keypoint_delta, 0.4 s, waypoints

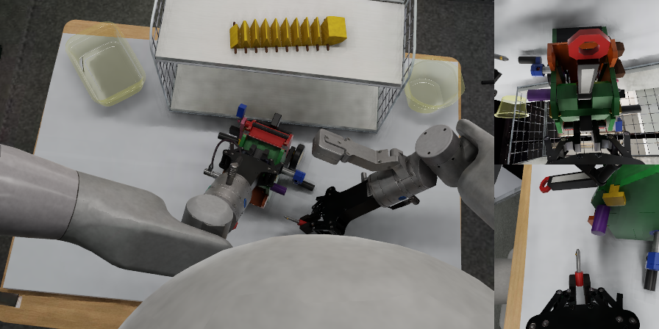R 103 971 222, -74 63 -24, 8 44 90, 9. L 17 889 315, 28 71 65, -92 1 39, 14. Camera 1021, 0 95 32, 100 0 0

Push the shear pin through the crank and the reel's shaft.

R501512488475480537481478516 L500500500513500495487500505
